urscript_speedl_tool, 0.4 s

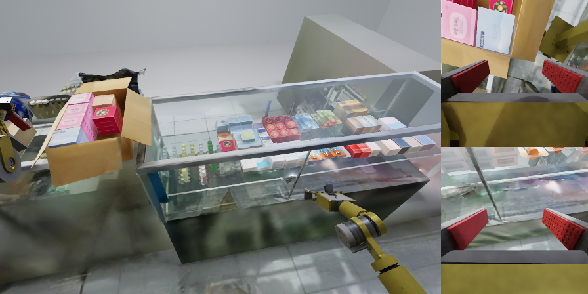R 404 794 511, -2 67 74, 100 3 0, 83. L -549 390 429, 15 99 8, 46 0 -89, 83. Base. Camera 798, -1 71 70, 100 2 0

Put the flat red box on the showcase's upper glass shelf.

speedl(in_tool([0.000, 0.000, 0.000, 0.00, 0.00, 0.00]), a=5) # right
rq_move(0) # right
speedl(in_tool([0.000, 0.000, 0.000, 0.00, 0.00, 0.00]), a=5) # left
rq_move(0) # left
set_base([0.017, -0.046, -0.052])
